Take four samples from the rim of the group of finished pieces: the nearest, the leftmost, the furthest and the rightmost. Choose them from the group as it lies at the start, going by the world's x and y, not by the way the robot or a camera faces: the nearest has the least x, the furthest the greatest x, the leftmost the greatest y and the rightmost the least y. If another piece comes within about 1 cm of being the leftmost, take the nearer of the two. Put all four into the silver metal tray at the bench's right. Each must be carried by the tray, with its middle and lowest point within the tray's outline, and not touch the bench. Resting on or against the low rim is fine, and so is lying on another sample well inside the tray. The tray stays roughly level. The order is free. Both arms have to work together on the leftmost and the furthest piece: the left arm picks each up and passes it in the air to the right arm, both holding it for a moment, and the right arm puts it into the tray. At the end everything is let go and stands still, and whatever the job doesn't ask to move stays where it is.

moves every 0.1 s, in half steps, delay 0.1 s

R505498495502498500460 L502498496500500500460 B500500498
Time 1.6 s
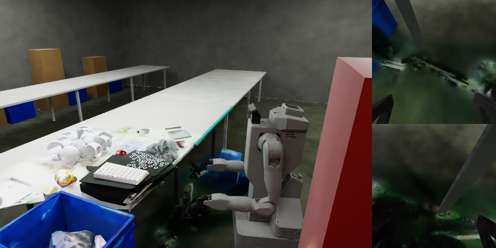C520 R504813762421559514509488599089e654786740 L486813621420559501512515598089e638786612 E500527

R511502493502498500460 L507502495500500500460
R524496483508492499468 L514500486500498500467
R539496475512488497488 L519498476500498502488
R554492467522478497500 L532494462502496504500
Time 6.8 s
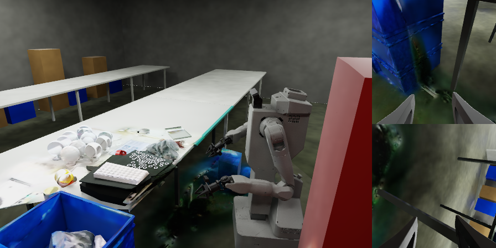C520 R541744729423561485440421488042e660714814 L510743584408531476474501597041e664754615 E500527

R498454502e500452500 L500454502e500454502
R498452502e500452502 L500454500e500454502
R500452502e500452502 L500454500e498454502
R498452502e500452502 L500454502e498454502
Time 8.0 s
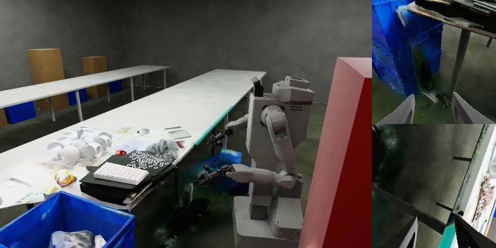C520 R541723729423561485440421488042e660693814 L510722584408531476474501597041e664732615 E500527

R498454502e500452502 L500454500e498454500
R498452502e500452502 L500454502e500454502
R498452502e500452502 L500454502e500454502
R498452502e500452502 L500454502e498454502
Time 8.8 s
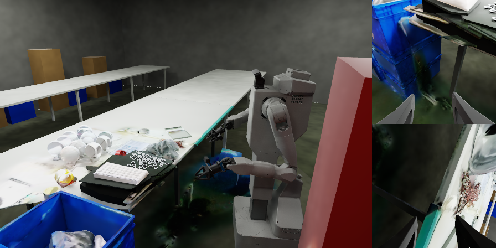C520 R541709729423561485440421488042e660679814 L510708584408531476474501597041e664718615 E500527

R500454500e500454500 L500454502e500454502
R500454500e500452502 L500454502e500454502
R498454502e500454502 L500454500e498454502
R498452502e500454502 L498454500e498454502
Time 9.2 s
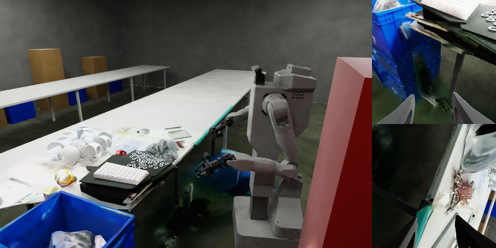C520 R541702729423561485440421488042e660672814 L510701584408531476474501597042e664712615 E500527

R500454502e500454500 L500454500e498454502
R500454502e500454500 L500452502e498454502
R500454502e500454502 L500454502e500454502
R498452500e500454500 L498454502e498454502
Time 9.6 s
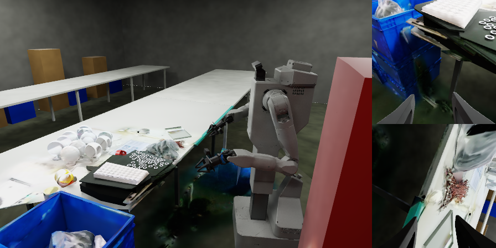C520 R541695729423561485440421488042e660665814 L510694584408531476474501597042e664705615 E500527

R498452500e500454500 L500454500e498454502
R498454500e500452502 L500452500e498454502
R500454502e500452502 L498452502e498456502
R500452502e500452502 L498454502e498456500
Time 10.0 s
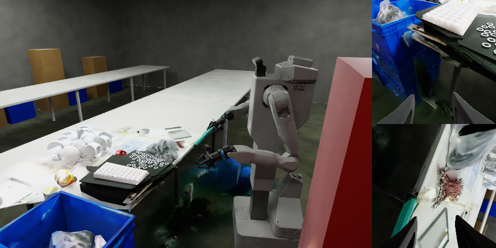C520 R541688729423561485440421488042e660658814 L510687584408531476474501597042e664697615 E500527

R500454500e500454500 L500456500e500454502
R498454500e500454500 L500454502e500454502
R498454500e500454500 L500452502e498454502
R500454502e500454502 L500454502e498456502
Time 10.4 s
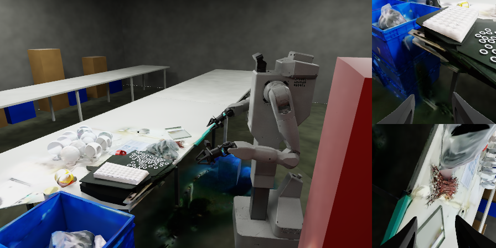C520 R541681729423561485440421488042e660651814 L510680584408531476474501597042e664691615 E500527

R500452502e500452502 L498454502e498456502
R500466502e500464500 L498466502e498466502
R498478500e500480500 L500480500e498480502
R498490500e500490500 L500492500e500490502
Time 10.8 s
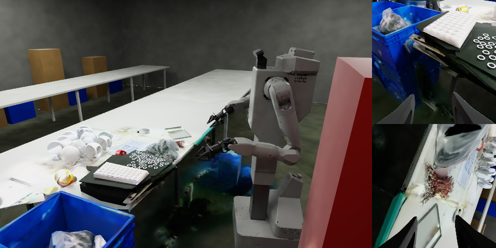C520 R541675729423561485440421488042e660645814 L510674584408530476475501597042e664685615 E500527

R498494502e502494500 L500496500e500494502
R498494502e502494500 L500496500e500494502
Re502494500 L500496500e500494502
R500496502 L500496500
R498496502 L498496500
hold
R500496500 L500496500
R500496500 L500496500
L500496500
hold
R500496500 L500496500
R500496500
R500496500
hold
R500496500
R500496500
R500496500 B505501500
R500496500 B510502500
L500496500 B514503500
B518504500
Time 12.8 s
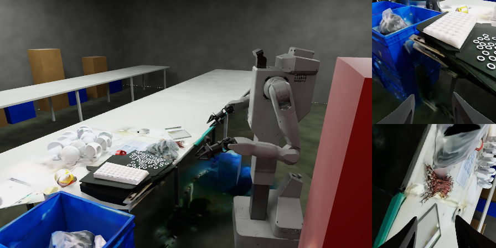C520 R540675729422561485440421488042e659645814 L509673584408531476475501597042e663684615 E500527

L500496500 B519505500
R500496500 L500496500 B519505500
R500496500 B519505500
B518505500
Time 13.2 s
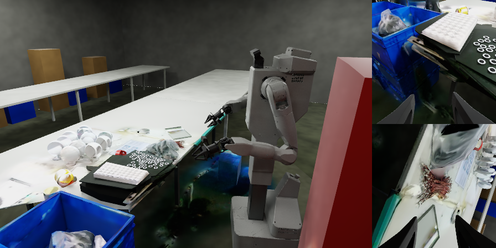C520 R535675729422561485440421488042e655645814 L505673584408531476475501597042e659684615 E500527

B518505500
B518506500
B518506500
R500496500 B519506500
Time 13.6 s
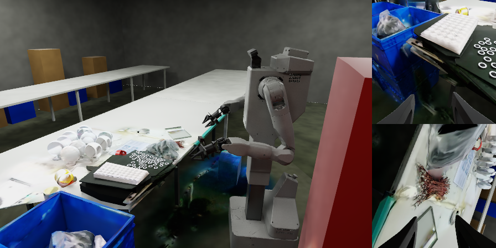C520 R531675729422561485440421488042e650645813 L500673584408531476475501597042e654684614 E500527

R500496500 B519505500
R500496500 L500496500 B519505500
L500496502 B519505500
B519505500
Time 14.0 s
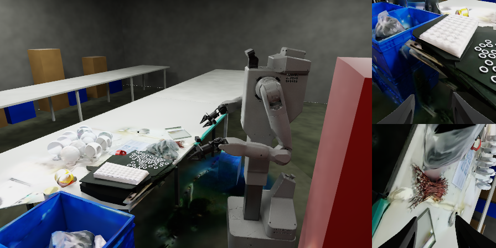C520 R526675728422561485440421488042e645645813 L495673583408531476475501597042e649684614 E500527

R500496500 B518505500
R500496500 B518505500
R500496500 B518505500
B518506500
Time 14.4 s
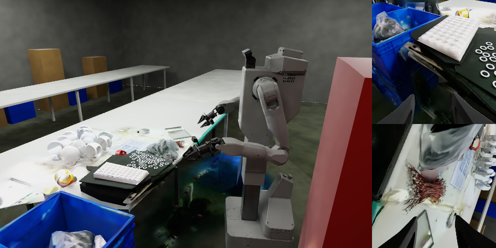C520 R521675728422561485440421488042e640645812 L490673583408531476475501597042e644684613 E500527

B519506500
B519506500
L500496500 B519505500
B519505500
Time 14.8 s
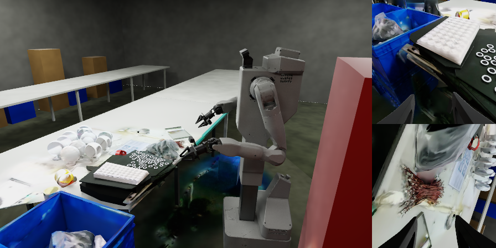C520 R516675727422561485440421488042e635645812 L485673582408531476475501597042e639684612 E500527

R500496500 B519505500
L500496500 B518505500
B518505500
B518505500
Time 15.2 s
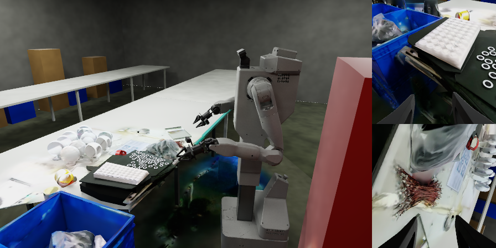C520 R511675727422561485440421488042e631645811 L481673582408531476474501597042e634684612 E500527

R500496500 L500496500 B519505500
B519506500
B519506500
R500496500 B519506500
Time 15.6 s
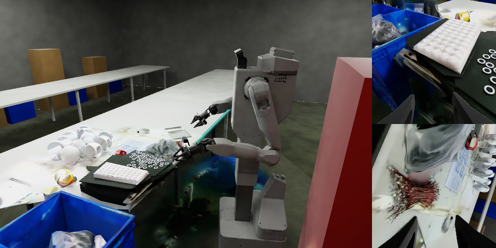C520 R506675726422561485440421488042e626645811 L476673581408531476474501597042e630684612 E500527

R500496500 L500496500 B518505500
R500496500 L500496500 B518505500
B518505500
R500496500 B519505500
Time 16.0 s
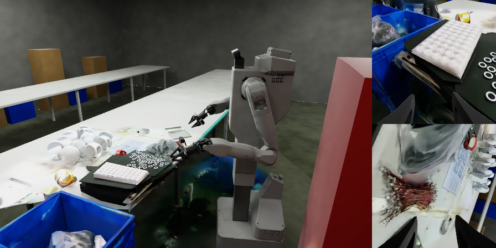C520 R502675726422561485440421488042e621645810 L471673581408531476474501597042e625684611 E500527

R500496500 B519505500
R500496500 B519505500
B519506500
R500496500 L500496500 B518506500
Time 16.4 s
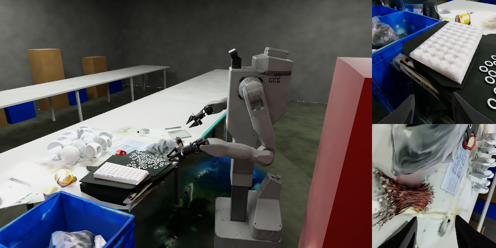C520 R497675725422561485440421488042e616645810 L466673580408531476474501597042e620684611 E500527

R500496500 B518506500
B518505500
R500496500 B519505500
R500496500 L500496500 B519505500
